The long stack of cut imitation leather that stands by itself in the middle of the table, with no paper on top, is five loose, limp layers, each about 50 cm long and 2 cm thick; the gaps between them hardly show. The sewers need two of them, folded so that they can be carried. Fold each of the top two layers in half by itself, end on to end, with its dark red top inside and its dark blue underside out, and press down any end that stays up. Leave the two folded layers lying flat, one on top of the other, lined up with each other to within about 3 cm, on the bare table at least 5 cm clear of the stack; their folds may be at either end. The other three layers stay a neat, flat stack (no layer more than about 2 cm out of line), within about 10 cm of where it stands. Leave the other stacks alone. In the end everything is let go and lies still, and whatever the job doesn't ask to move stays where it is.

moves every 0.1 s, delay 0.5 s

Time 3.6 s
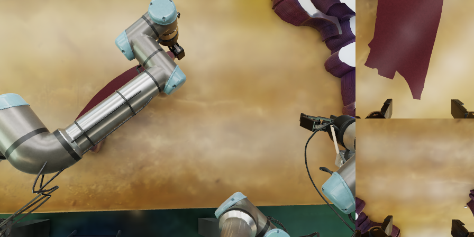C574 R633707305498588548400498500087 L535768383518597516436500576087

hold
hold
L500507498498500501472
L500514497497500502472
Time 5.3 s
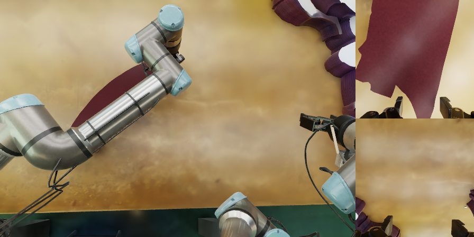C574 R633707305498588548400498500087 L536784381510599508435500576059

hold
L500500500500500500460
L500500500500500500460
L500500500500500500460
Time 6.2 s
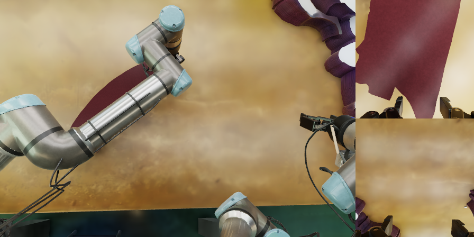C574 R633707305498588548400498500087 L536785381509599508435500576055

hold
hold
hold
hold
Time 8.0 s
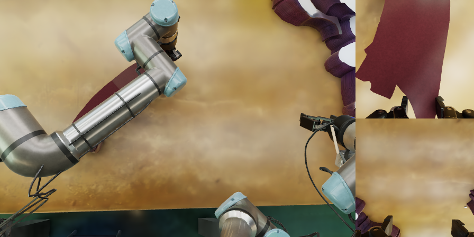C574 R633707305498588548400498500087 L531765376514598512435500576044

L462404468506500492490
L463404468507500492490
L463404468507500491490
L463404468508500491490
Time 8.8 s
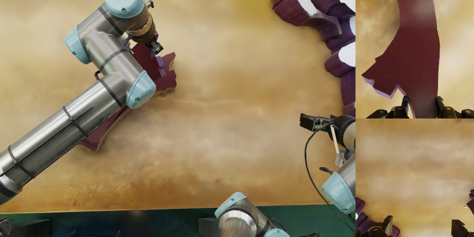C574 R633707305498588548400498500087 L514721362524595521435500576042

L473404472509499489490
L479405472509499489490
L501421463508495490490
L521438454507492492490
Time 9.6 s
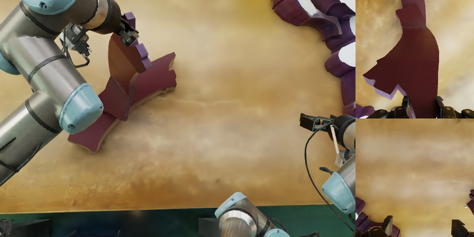C574 R633707305498588548400498500087 L499676348538586533434500575042

L567506440501486497490
L567513442500487498490
L563520445500488498490
L560525448500490499490
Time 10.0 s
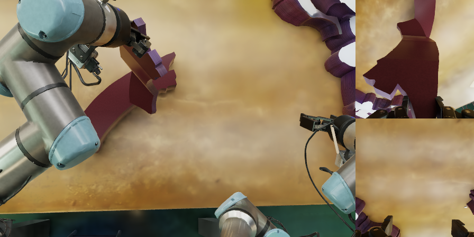C574 R633707305498588548400498500087 L507665336539583540428500570042

L558530450500491499490
L556533452500491499490
L555536453500492499490
L554537453500492499490
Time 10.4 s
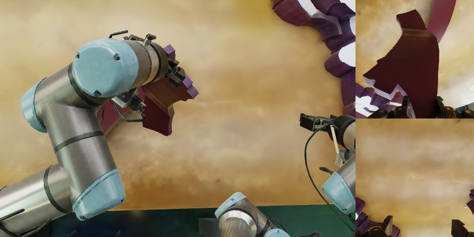C574 R633707305498588548400498500087 L524667322536582545420501561042

L551535456500493499490
L548534458501493499490
L540527466501494499490
L532521472501495499490
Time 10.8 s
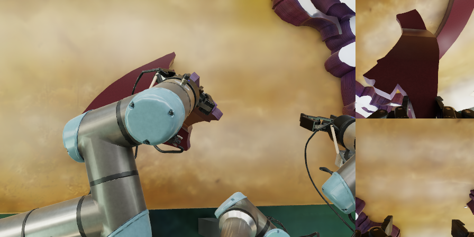C574 R633707305498588548400498500087 L538673310532582548416502554042

L521513481500497499490
L513507489
L507503494
L503501497
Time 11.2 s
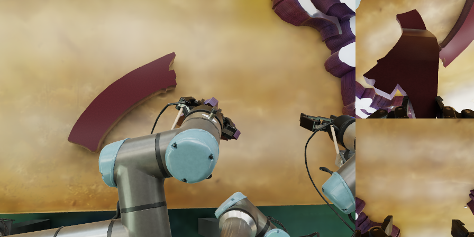C574 R633707305498588548400498500087 L551682300530581550413502549042

hold
hold
hold
hold
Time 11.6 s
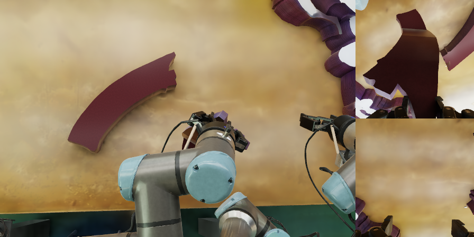C574 R633707305498588548400498500087 L557687295529581551411502546042

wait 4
L500504501
L501511501
L504523505500501500490
L506533509
L512538521
L518540533501501500490
L526539547501501499490
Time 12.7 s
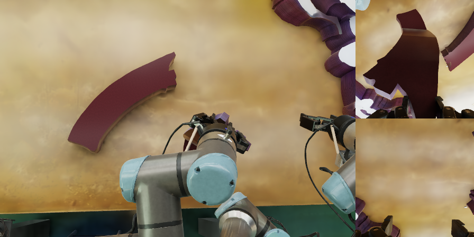C574 R633707305498588548400498500087 L558687294529581551411503546042

L532539557502501499490
L535541565503501498490
L538542569504500498490
L538549570506500497490
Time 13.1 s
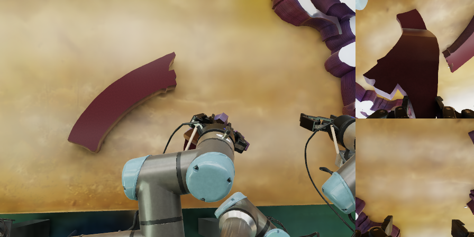C574 R633707305498588548400498500087 L559693296529581551411503546042

L537556569508500496490
L535564565511500495490
L533570562513500494490
L528576554516500492490
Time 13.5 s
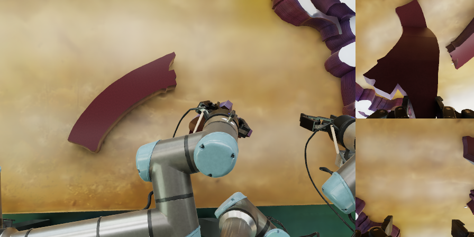C574 R633707305498588548400498500087 L566702308531580552412503547042

L525580548519500490490
L519581539522500489490
L515583532523500488490
L508582520523500489490
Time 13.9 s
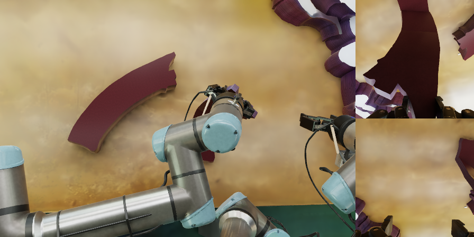C574 R633707305498588548400498500087 L575714324534575557412504547042

L503579510522500489490
L493570491517500492490
L484562476513501495490
L476554461508501498490
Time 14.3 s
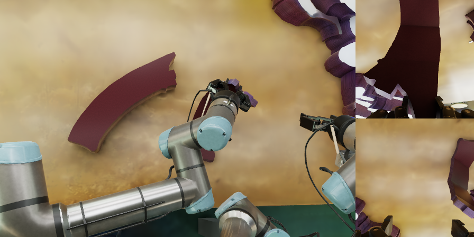C574 R633707305498588548400498500087 L582732336540563567412503548042

L471548451504501500490
L466546443
L463541439
L463544438
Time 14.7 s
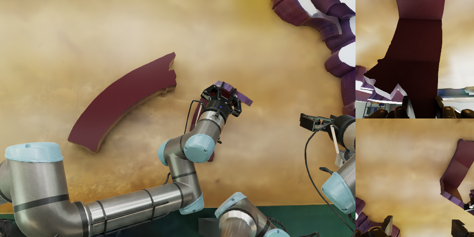C574 R633707305498588548400498500087 L583750339545545577413503549041

L464548439501501501490
L466552442
L467556445
L471558452
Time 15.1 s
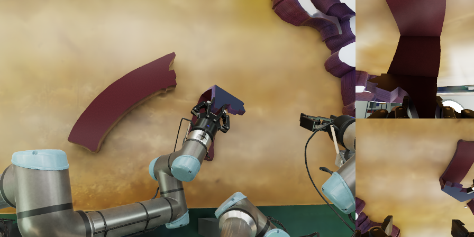C574 R633707305498588548400498500087 L577762328546541579413501550041

L474560457
L479557466
L483554473
L488545480
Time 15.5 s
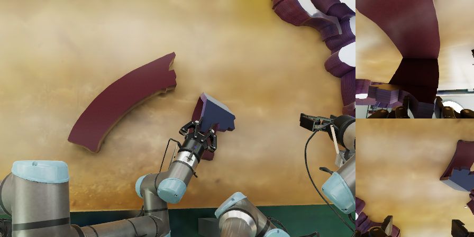C574 R633707305498588548400498500087 L569773313546541579413501550040

L492539486500500502490
L495528491
L497519495
L498512497
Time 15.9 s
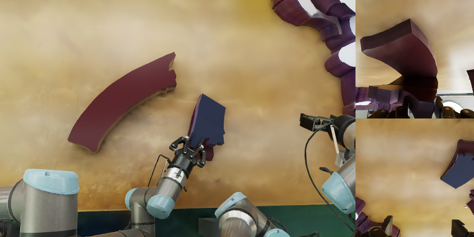C574 R633707305498588548400498500087 L563786303546540579414501550040

L499508499
L499505500
L500503500
hold
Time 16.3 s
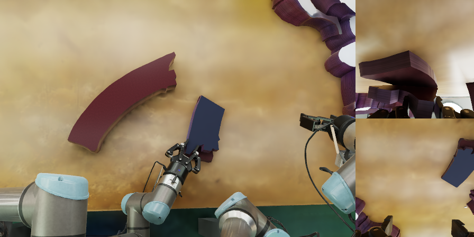C574 R633707305498588548400498500087 L561794299546540579414500550039

hold
hold
hold
hold
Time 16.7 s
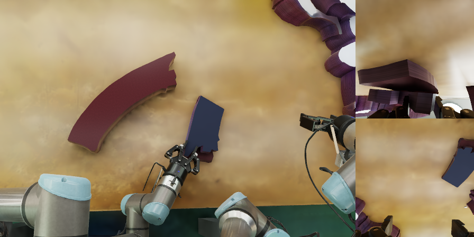C574 R633707305498588548400498500087 L560797298546541579414499550039

L500498501
L500498501
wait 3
L500498500500500499520
L500499500500500499520
L500500500500500500520
L500500500500500500520
L500501500500500500520
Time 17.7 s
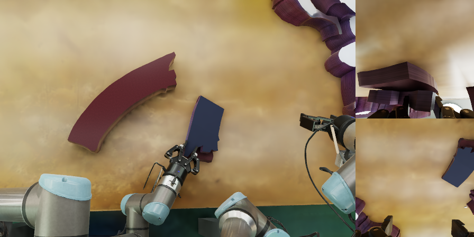C574 R633707305498588548400498500087 L560797298546541579414499551039

L500501499500500500505
hold
hold
hold
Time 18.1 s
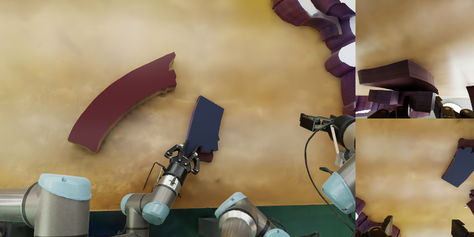C574 R633707305498588548400498500087 L560797298546541579414500550046

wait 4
L499494499499500501500
L498486498498500502500
L496468498494500504500
L494451498491500506500
L488445521486503509500
L483444546483505513500
L478448570480507516500
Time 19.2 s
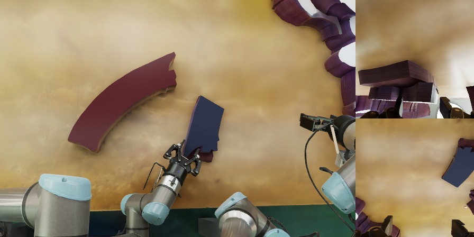C574 R633707305498588548400498500087 L560797298546541579414499550059

L475452586479509517500
L474455596478510518500
L473456600477510518500
L472459603477510518500
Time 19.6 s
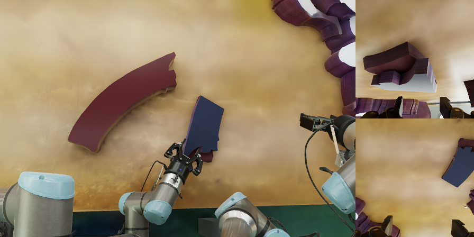C574 R633707305498588548400498500087 L559788299544549575414499551059

L471462604477510518500
L471472603477511518500
L471483603477511518500
L471498599478510518500
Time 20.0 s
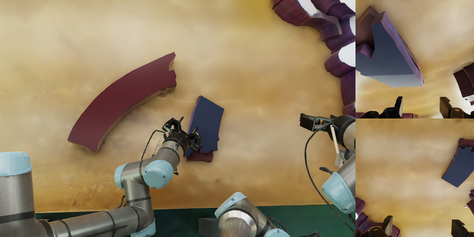C574 R633707305498588548400498500087 L554777317540567562418496557059

L472509597478510517500
L474517589480509516500
L475522583481508514500
L479521567485507512500
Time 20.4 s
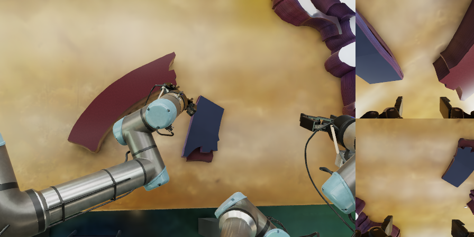C574 R633707305498588548400498500087 L548769342533583545424495565059

L482518553488505509500
L487512535492504506500
L491507521495502503500
L494504512498501502500
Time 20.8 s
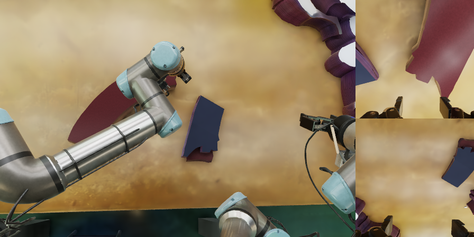C574 R633707305498588548400498500087 L542770365523594526430497572059

L496501506
L498500504
L498499502
L498499502
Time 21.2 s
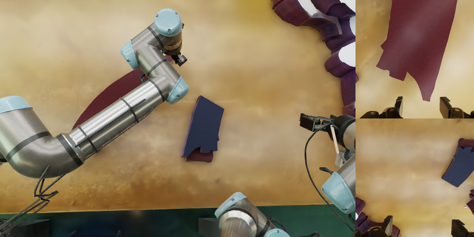C574 R633707305498588548400498500087 L538775378516598515434500575059

hold
hold
hold
hold
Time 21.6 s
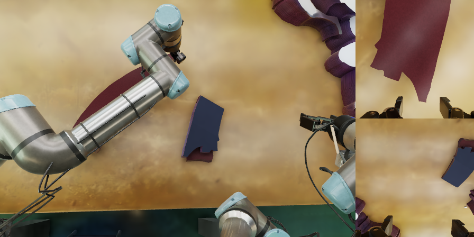C574 R633707305498588548400498500087 L537776380515598513435500576059

hold
L501506500499500501500
L501513500498500501500
L501523501497500503500
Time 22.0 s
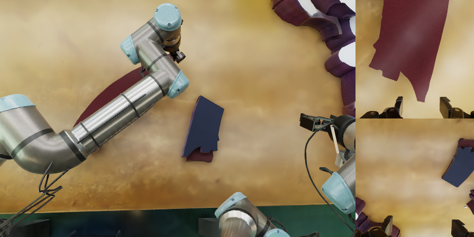C574 R633707305498588548400498500087 L537776381515598513435500576059

L501534501496500504500
L500536501495500505500
L500536500496500505500
L500532500496500504500
L500529500497500504500
L500521500498500502500
L500514500
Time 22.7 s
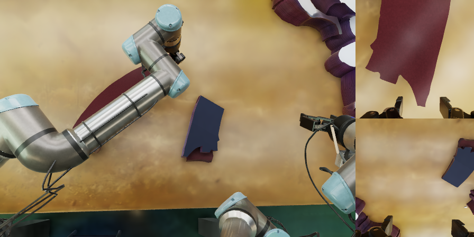C574 R633707305498588548400498500087 L537780381513598512435500576059

L500508500
L500505500
L500503499
L500503499
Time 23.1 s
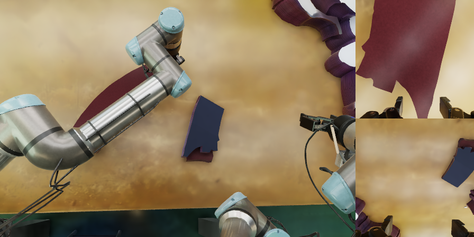C574 R633707305498588548400498500087 L537788381509599508435500576059

hold
hold
hold
hold
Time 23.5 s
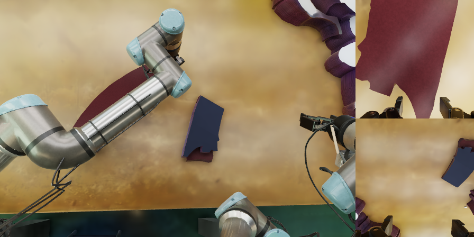C574 R633707305498588548400498500087 L537790381509599508435500576059

L501498500
L501498500
L501498500
L501498500
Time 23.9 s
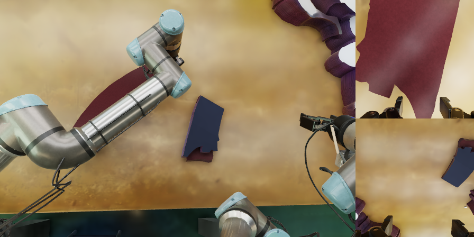C574 R633707305498588548400498500087 L537791381509599507435500576059

hold
hold
hold
hold
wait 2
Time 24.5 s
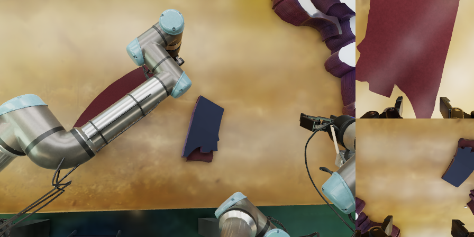C574 R633707305498588548400498500087 L537791381509599508435500576059

L500501500499500501460
L499501500500500501460
L499500500500500500460
hold
L500500500500500500460
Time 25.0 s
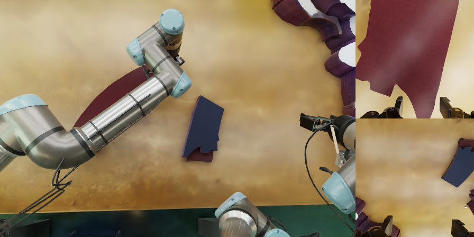C574 R633707305498588548400498500087 L537790381509599508435500576059

L500499500500500500460
L500499500500500500460
L500499500500500500460
hold
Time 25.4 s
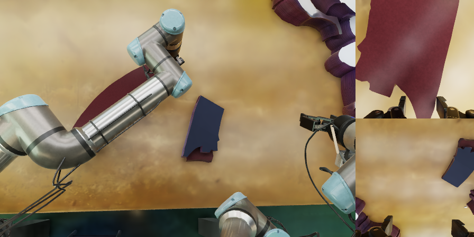C574 R633707305498588548400498500087 L537791381508599507435500576046

hold
hold
hold
L499494499
